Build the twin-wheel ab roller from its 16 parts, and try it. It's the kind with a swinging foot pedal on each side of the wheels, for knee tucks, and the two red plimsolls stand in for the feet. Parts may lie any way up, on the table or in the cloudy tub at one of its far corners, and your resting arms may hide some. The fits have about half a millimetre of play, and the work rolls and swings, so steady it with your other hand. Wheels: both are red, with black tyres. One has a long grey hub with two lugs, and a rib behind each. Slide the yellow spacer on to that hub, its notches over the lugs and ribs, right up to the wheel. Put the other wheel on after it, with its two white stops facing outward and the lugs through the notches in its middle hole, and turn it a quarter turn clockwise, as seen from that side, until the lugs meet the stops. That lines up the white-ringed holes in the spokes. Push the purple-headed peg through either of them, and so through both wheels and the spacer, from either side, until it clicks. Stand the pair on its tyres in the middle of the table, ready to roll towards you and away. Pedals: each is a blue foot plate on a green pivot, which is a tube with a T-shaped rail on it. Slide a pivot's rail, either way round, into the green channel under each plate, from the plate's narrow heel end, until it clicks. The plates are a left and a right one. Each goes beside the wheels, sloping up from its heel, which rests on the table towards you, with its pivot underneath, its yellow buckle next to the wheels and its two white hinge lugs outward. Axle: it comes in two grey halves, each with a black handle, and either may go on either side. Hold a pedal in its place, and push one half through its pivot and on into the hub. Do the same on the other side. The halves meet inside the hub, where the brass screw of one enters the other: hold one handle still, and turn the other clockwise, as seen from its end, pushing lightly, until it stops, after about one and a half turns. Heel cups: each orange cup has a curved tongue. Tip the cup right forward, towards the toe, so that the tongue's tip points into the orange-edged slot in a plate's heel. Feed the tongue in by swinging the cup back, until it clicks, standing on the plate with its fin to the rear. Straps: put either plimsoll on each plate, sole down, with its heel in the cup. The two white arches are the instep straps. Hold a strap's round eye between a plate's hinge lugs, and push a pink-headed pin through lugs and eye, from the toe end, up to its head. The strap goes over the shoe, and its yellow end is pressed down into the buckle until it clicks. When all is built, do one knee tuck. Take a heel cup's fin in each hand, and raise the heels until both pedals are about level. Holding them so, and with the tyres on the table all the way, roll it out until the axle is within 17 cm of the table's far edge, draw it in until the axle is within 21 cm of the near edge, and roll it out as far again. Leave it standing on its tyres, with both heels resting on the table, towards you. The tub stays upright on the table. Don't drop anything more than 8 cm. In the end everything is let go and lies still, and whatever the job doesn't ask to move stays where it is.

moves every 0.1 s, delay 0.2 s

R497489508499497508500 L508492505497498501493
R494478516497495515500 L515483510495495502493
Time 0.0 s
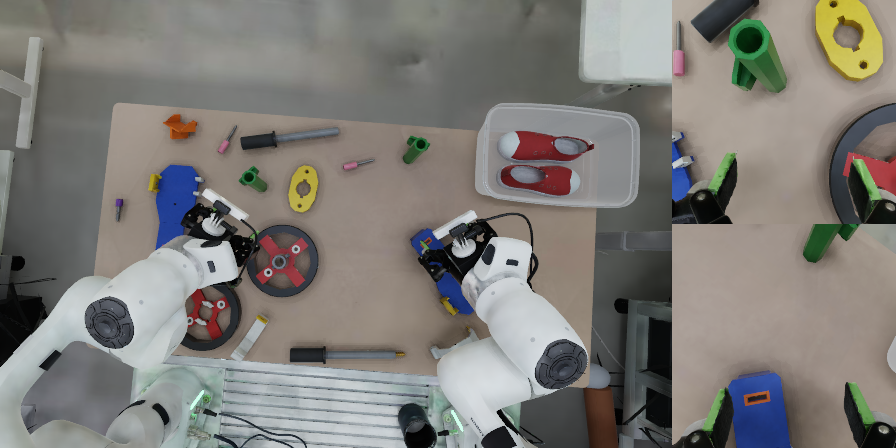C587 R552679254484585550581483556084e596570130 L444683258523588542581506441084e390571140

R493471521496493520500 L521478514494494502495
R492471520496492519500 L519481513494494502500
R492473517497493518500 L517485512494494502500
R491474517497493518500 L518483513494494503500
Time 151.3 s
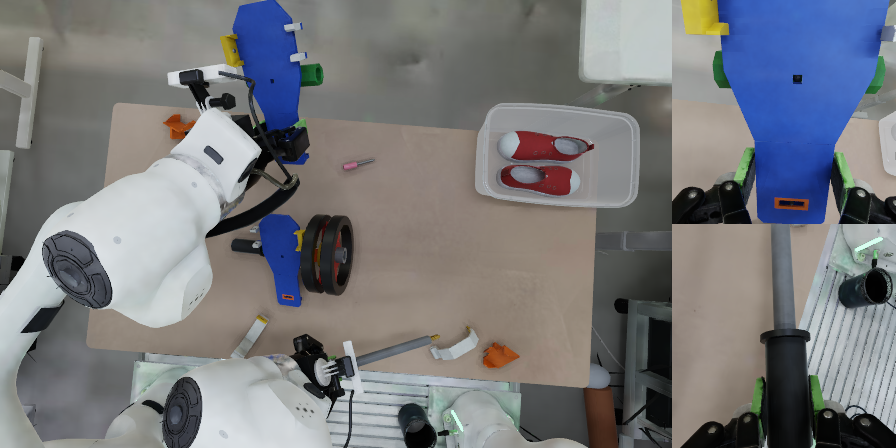C587 R500664186543588480535463414033e570575143 L476629292538571559591460490059e400572151

R523490507493489507490
R521492507495493506490
R522491509495493507490
R522492509494489507490
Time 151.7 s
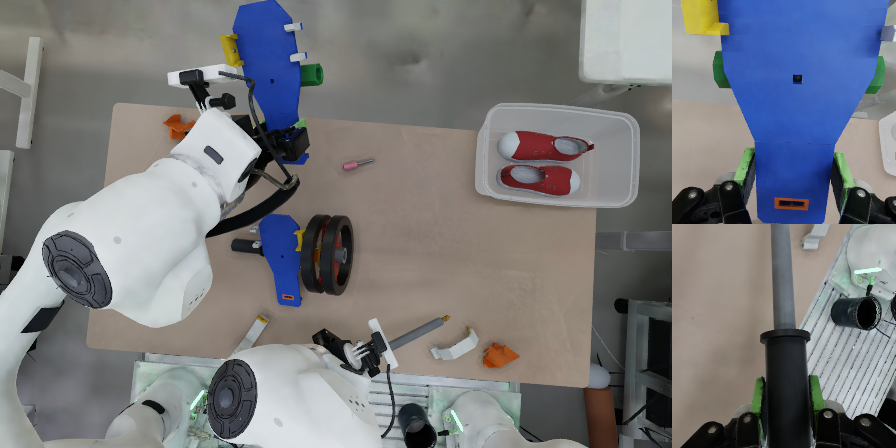C587 R510659190537590476548460422033e579572141 L476629292538571559591460490059e400572151

R521493510495492506490
R523491512495492506490
R523491512495489507490
R522492512496492506490
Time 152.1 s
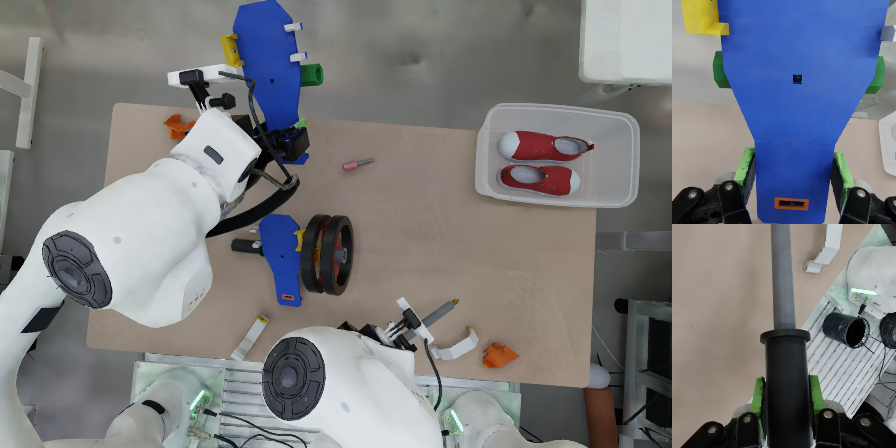C587 R518655194533591474562459434033e587570138 L476629292538571559591460490059e400572151

R523492513496492507490
R523493514496489507490
R523493516497491506490
R524492515497491507490
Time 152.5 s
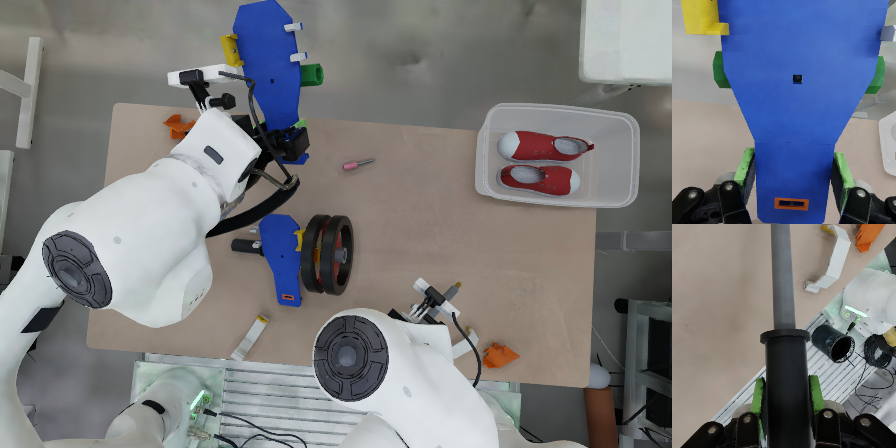C587 R528652200528592472575461447033e592570136 L476629292538571559591460490059e400572151

R524493515497489507490
R524494517497491507490
R524493518498491507490 L513501494
R523493518498490507490 L525502488501499501490
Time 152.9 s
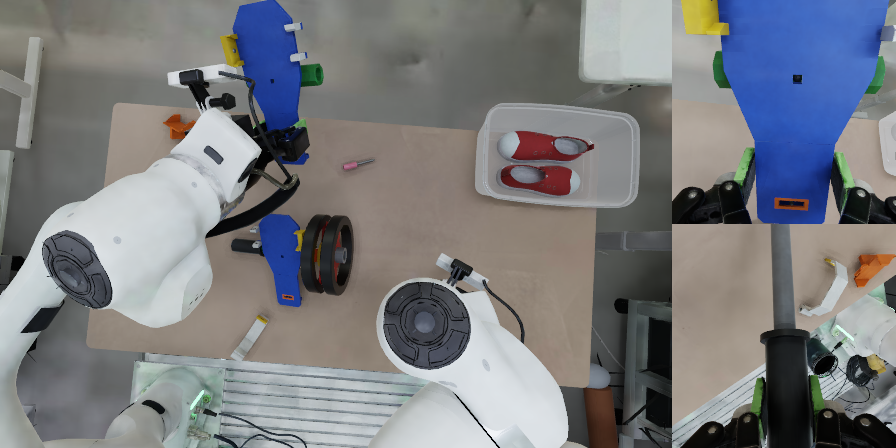C587 R538648208522593471586467460033e596570135 L476629292538571559591460490059e401572151

R524493519498491507490 L529502486
R524494520498490508490 L526502489
R524493520498489508490 L525503490500499501490
R523493519499491507490 L526503489
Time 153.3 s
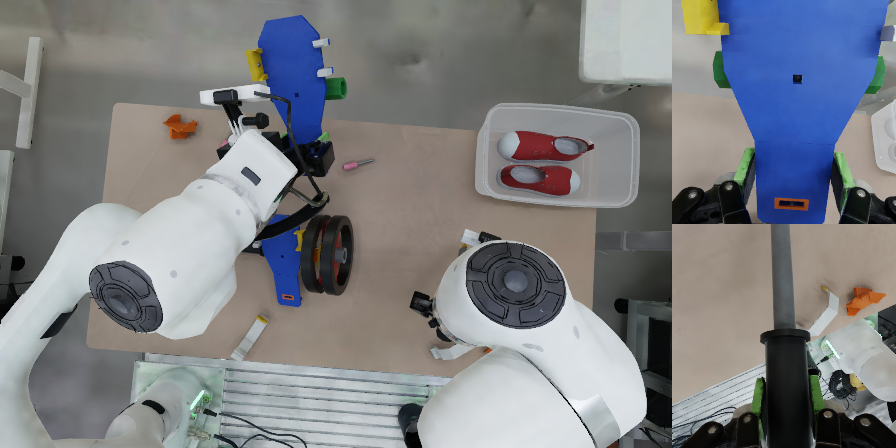C587 R548646215516594470594476475033e599570135 L486630287537571560592461491059e402572151

R524494518499490507490 L526502488501499502490
R523495518499488507490 L527502489
R521495517500491506490 L527503489
R521496517500491507490 L526502489500499501490
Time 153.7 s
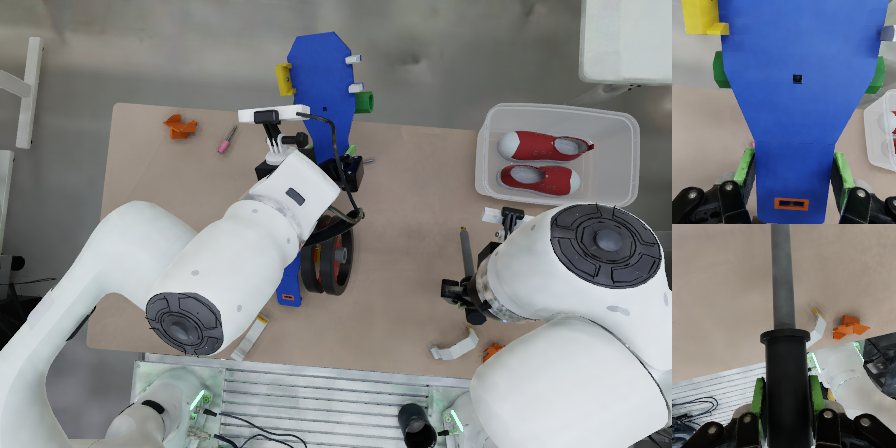C587 R558643223510595470599487491033e601570136 L498632281535571561592463491059e403573154

R521496516500488508490 L526502489
R521497515500491507490 L527502488
R520497515500490507490 L524503488500499501490
R520497516501487508490 L524505486501499502490
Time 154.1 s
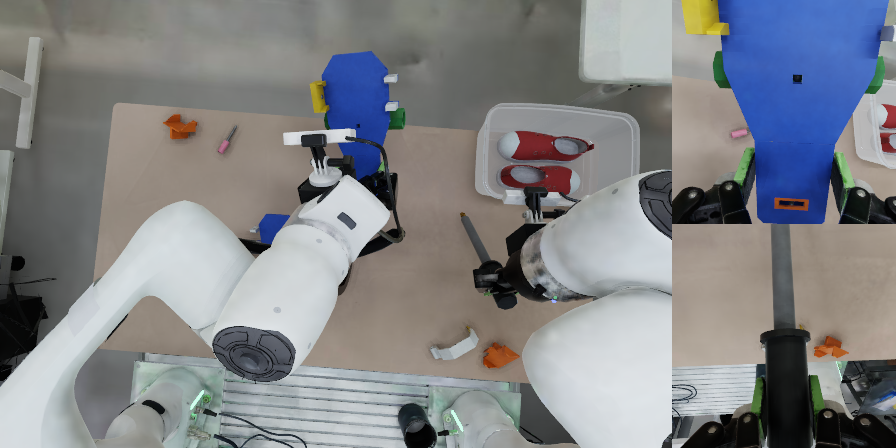C587 R567641230504596471600497505033e602570137 L510632276534572561593464492059e405574158

R517498514501491506490 L523504486
R519498512502491507490 L520505486
R520499514502486508490 L520507485500499501490
R517499511502492506490e498500502 L518506486
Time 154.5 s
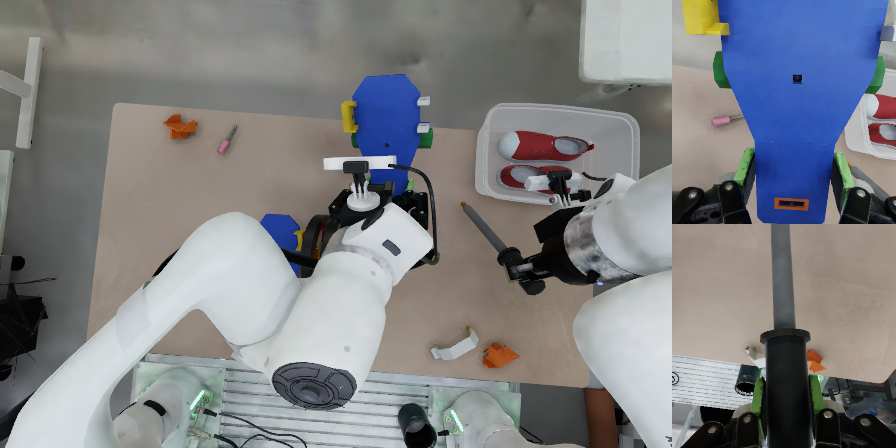C587 R575640235500596473597506523033e603570138 L518634271532572562593465492059e406575161

R516499510502492506490 L515505485
R516500511504486508490 L514507484501499501490
R525501513504485510490 L518516473
R525501510504485510490 L517516471501499502490
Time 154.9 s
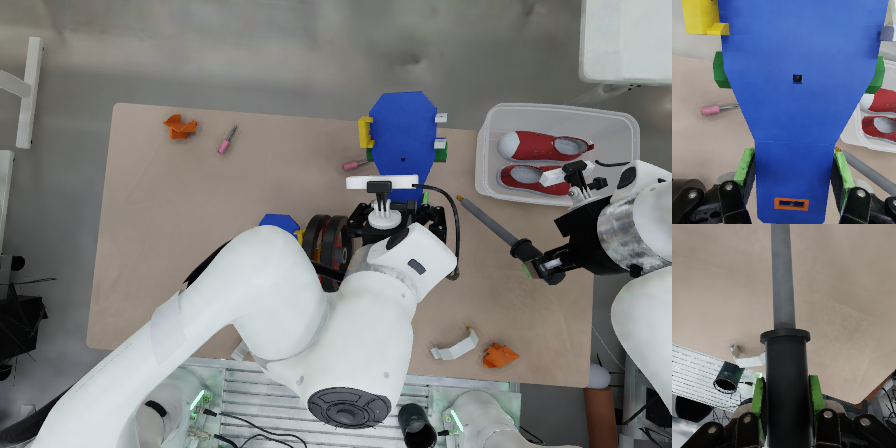C587 R583640240494597475590515540033e603570139 L526638264530572562594467493059e408576163

R519501508505484509490 L508515475
R518502507506484508490 L506518473
R517503503507485508490 L503520471
R516504500507486508490 L499518472501499501490
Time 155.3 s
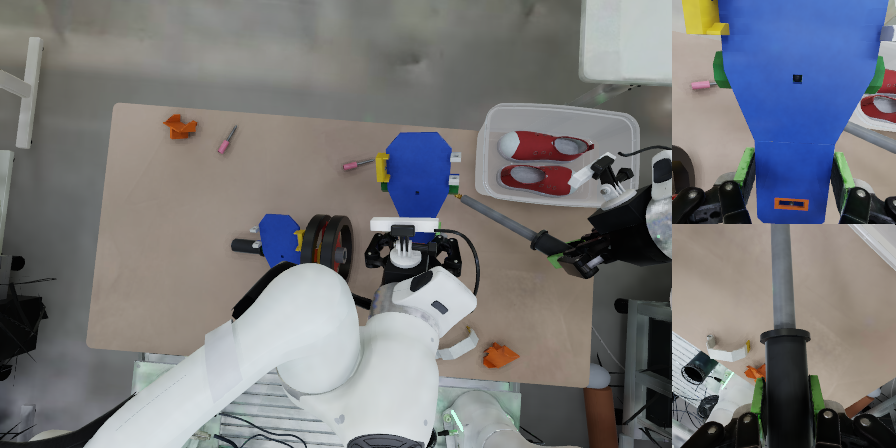C587 R592641244487597479575523562033e606571138 L532645252529573562595468494059e410576162

R508503499504492505490 L498511482
R508503499504491504490 L498512481
R508504499506486505490 L497515478
R509503498505492504490 L498515479
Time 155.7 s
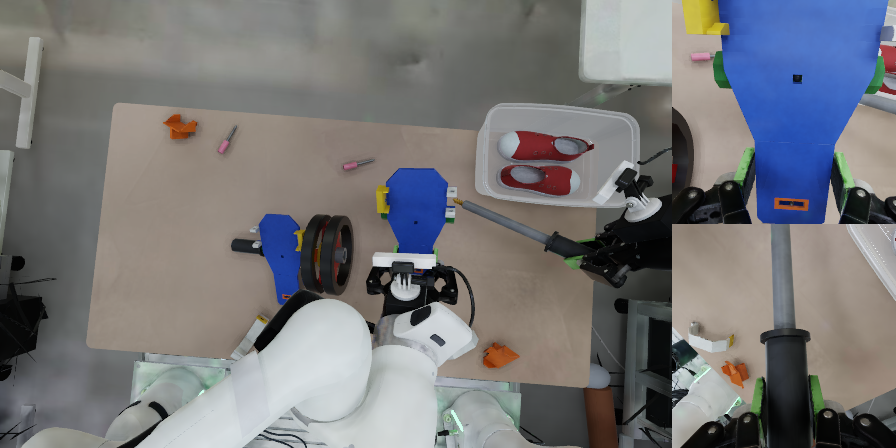C587 R597642243482597483561525576033e611571134 L532651243527573563595469494059e410575158

R509504495506492504490 L497512480
R507505495508486504490 L497515479500500501490
R505505495506491503490 L497515481
R506504493506492503490 L497512484
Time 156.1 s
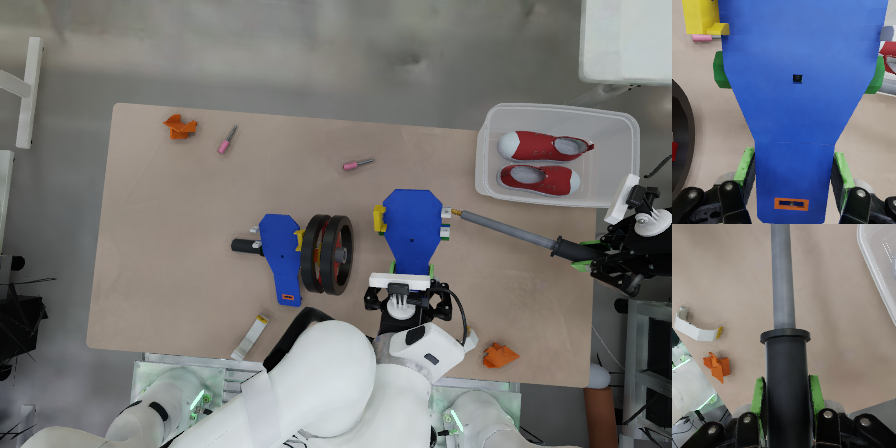C587 R601643242478597489545521587033e615572130 L532658234527573563595470494059e410575156

R505505492508487504490e512505480 L494513487
R507508488510485505490e517508474 L492522482501499501490
R509508487511485505490 L492520484
R506507488510485505490 L492515492
